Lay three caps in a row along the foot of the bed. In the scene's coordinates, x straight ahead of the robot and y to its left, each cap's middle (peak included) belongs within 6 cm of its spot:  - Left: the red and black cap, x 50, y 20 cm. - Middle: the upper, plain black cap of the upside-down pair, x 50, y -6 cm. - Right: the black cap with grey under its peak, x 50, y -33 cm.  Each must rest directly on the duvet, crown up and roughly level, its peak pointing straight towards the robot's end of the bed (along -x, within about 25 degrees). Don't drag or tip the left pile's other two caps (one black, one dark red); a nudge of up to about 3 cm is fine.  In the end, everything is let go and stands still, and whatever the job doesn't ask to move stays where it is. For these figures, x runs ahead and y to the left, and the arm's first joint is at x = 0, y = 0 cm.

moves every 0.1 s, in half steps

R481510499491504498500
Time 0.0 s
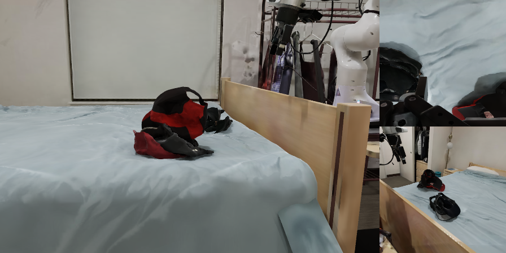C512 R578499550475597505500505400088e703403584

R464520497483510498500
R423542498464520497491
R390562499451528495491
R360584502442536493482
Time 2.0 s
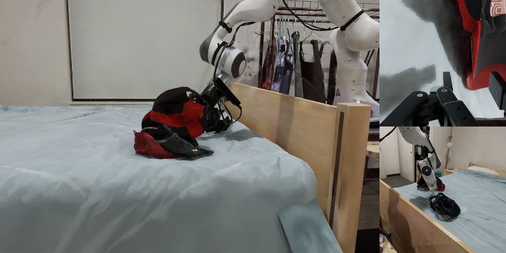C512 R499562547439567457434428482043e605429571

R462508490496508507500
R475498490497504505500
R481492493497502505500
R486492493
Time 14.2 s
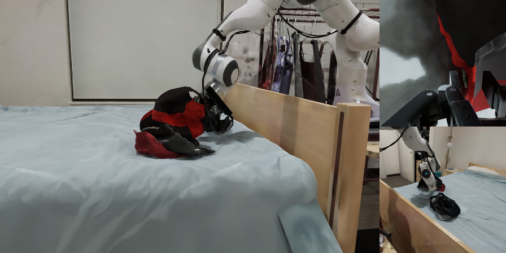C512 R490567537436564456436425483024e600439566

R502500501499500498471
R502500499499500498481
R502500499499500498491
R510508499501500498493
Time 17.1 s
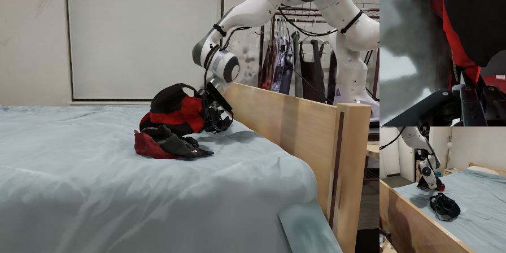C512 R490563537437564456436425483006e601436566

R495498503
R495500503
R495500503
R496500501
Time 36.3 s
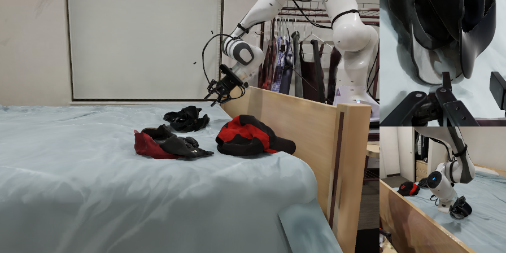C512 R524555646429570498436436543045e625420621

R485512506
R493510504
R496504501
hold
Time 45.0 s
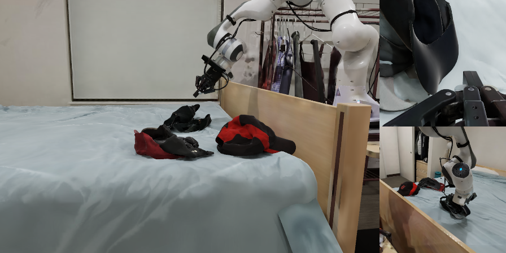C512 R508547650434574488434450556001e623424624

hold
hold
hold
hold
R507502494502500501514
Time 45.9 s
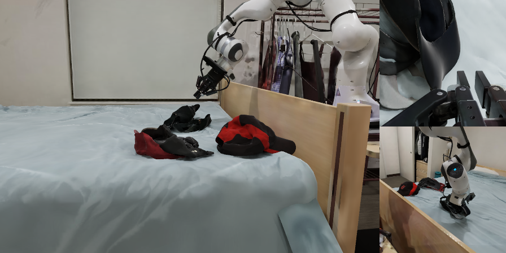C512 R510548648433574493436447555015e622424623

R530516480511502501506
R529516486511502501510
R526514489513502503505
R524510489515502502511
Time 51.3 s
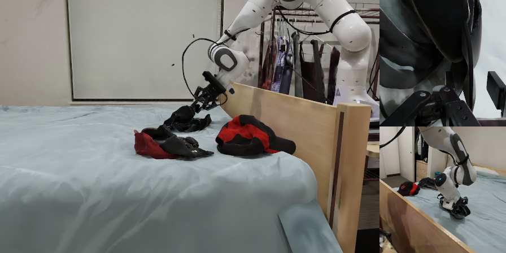C512 R507563643431572508439437549036e609431614

R501504502503500495462
R504502499503500495468
R504498499503500495472
R502496499503500495481
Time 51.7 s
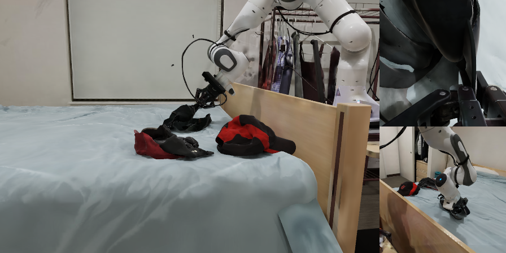C512 R507563644431572508440437549008e609431614

R500492500503500495491
R502494499502500493494
R499484502502500493495
R491472506502500493495
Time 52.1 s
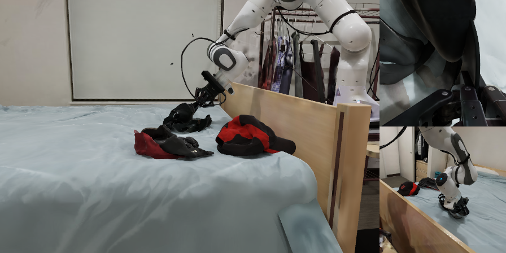C512 R506562645431572509439437548006e609431614

R486456508500500494495
R484442509
R488438507
R494438508
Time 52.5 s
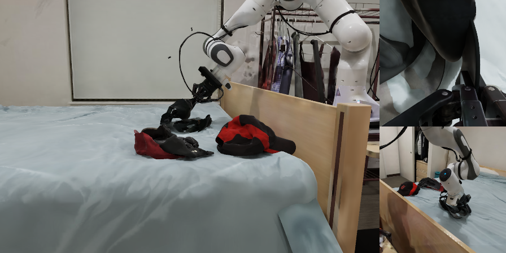C512 R503556646432573508438437548006e610431615

R502450506
R506462500
R508472498
R509480495
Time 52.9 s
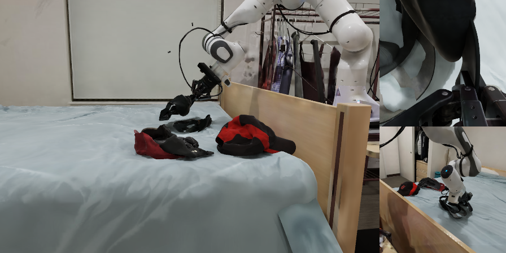C512 R502553647432573509439437548006e612430616

R509482495
R509484495
R510484497
R509484495
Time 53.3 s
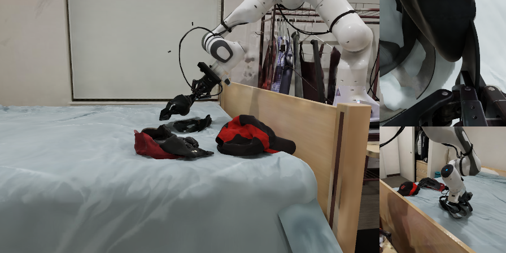C512 R502552647433574509438438548006e612429616

R507486496
R507492496
R507498496
R507502496
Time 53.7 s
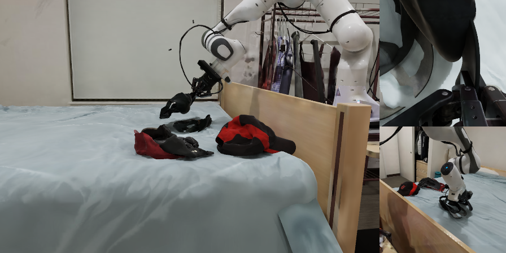C512 R503550646433574509438438549006e612428615

R504504499
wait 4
R496500501
R496500499
R496500499
R496500499
R496500499
R496500499
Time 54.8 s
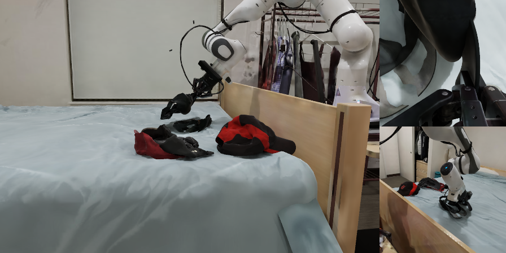C512 R504550646434574509438439549006e613428615

hold
hold
hold
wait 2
R501496502500504506495
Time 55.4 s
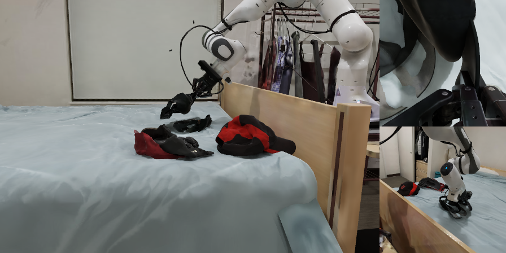C512 R503550646433574508438438549006e613428615

R501490502497508513495
R505476497487518528495
R514460490480526541495
R536442478465530549495
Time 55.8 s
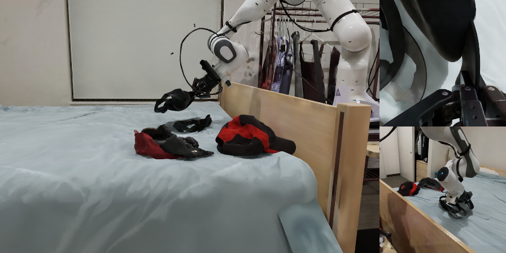C512 R501549646423564509453435559006e614425612

R558428468455532549495
R584426449441524536495
R602428433432516524495
R611438418429504507495
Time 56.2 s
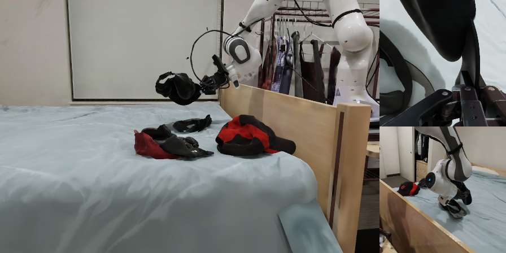C512 R510541639414551503472448581006e624416611

R612448408432494493495
R608460407437490480495
R601470407441488472495
R594480411445488465495
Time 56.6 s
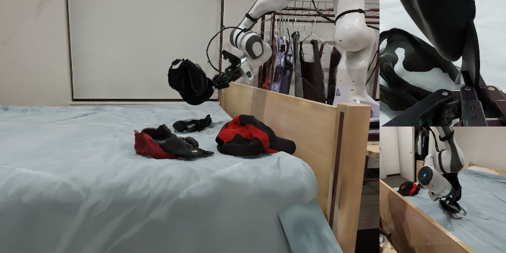C512 R524537627419556481464480591006e634408608

R589488414448488460495
R586494419451488455495
R583498422452488451495
R581502422452488445495
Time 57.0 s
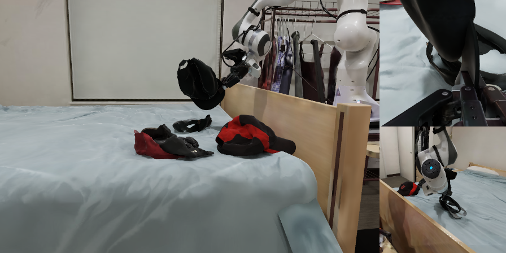C512 R536538613436565459456513589006e639405604

R579506423450490439495
R577510425451492434495
R572514429452492430495
R566520437454494428495
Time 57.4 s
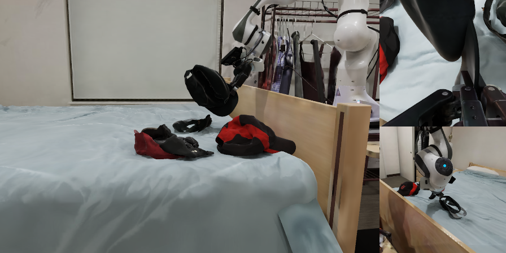C512 R550539600464570438462549578006e640404604

R557526441455494425495
R540532448455496425495
R526538452457496425495
R514544459456498423495
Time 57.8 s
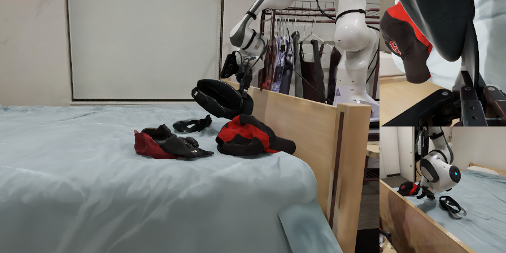C512 R561542590493562422486577563006e635409609

R507548463458498422495
R497550474461498425495
R491550482465498431495
R482546494471498437495
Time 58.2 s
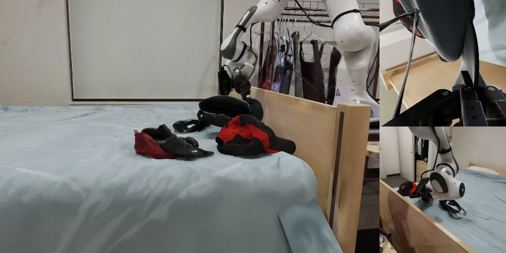C512 R566546583514544412518587546006e624420618

R478542502475500445495
R473546509484498465495
R471550514491498484495
R472548520499494502495
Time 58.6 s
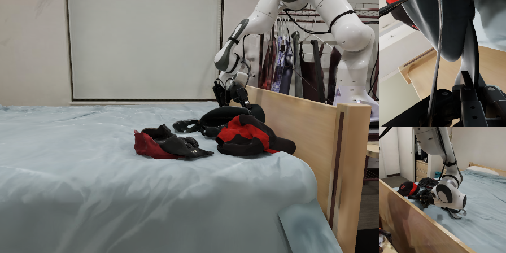C512 R566552583521533408536585539006e616431624

R474544526504492514495
R476542533508488523514
R475548540514486529508
R477558544518484537512
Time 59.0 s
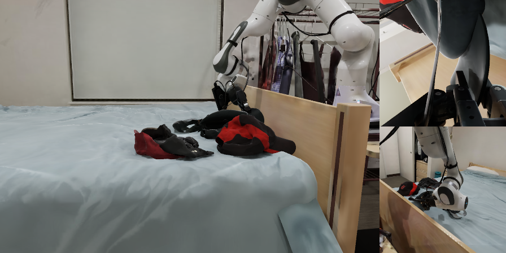C512 R565555586523537410529586542016e615433625

R477564539520482542500
R481562530520480544520
R485558521522480544517
R492558525523480546533
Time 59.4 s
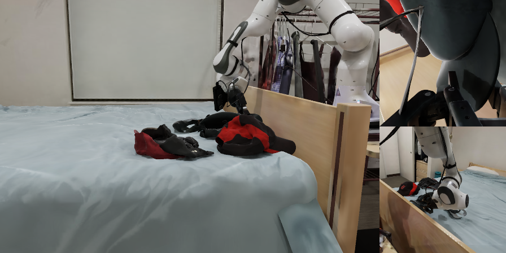C512 R565563590523547415510586551036e614433624

R496556530523480548524
R495544551522482542517
R491530569520484536508
R486512572516490527500
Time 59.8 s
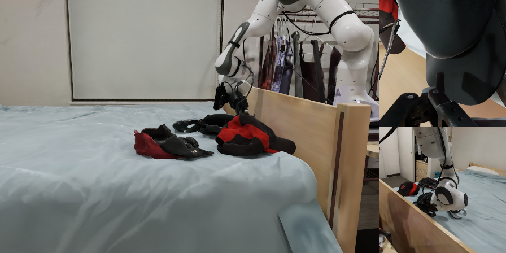C512 R565569595521557421493582557057e614432624

R481500567512494520500
R479496551508496514500
R479496537506496513500
R480500524503496512500
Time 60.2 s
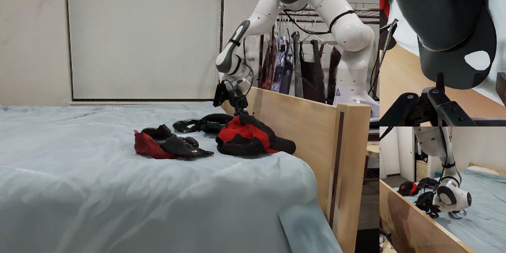C512 R565568601520560423490580560057e616431624

R484502517503496510500
R486502516503496510500
R485502514502496508500
R485502514502496508500
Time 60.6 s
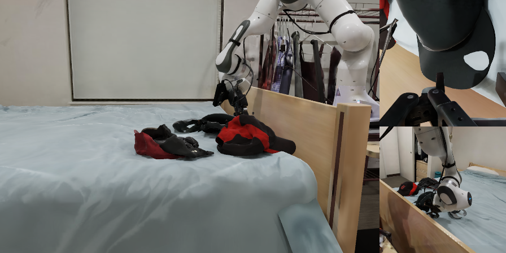C512 R565568601520561423489580560057e616431624

R485502514502498508500
R490504511502498506500
R493504506
R497506503
